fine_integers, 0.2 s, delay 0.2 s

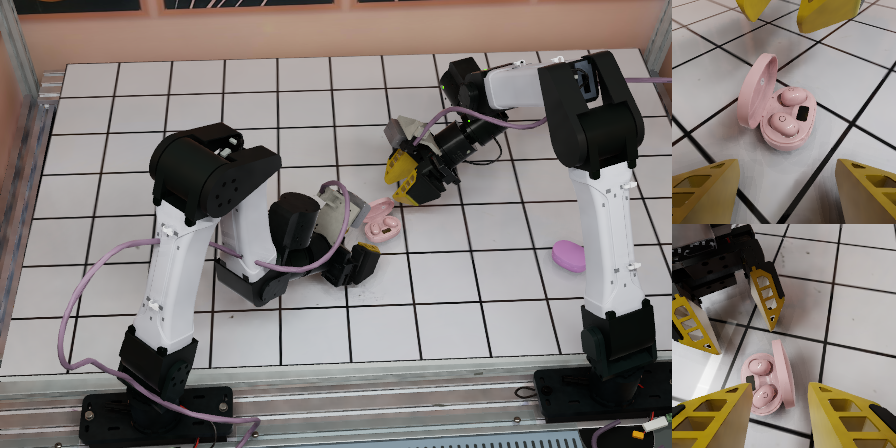R 347 -50 80, -18 79 -58, 97 22 -1, 35. L 286 16 26, 58 -69 -43, -77 -64 0, 53. Camera -672 116 1124, 67 -5 -74, -7 -100 0
34710,-4987,8045,-14310,-17886,-7313,3523,28648,1557,2573,21093,-9880,13330,5349

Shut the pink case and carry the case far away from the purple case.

34470,-3159,7521,-14297,-17888,-7321,3578,29480,496,1287,21080,-9946,13382,5380
